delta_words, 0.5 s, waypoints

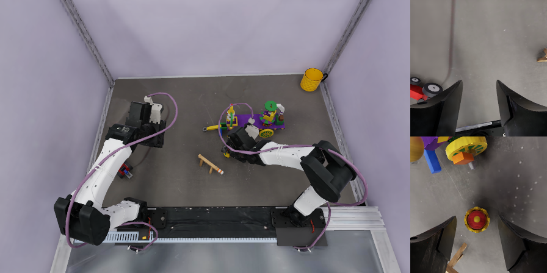R 73 921 441, -20 78 59, 85 44 -29, 60. L -225 784 430, 14 83 54, 97 0 -24, 48. Camera 954, -4 87 49, 100 4 0

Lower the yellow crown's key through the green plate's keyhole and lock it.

R right 0 close 41 L right 0 open 1
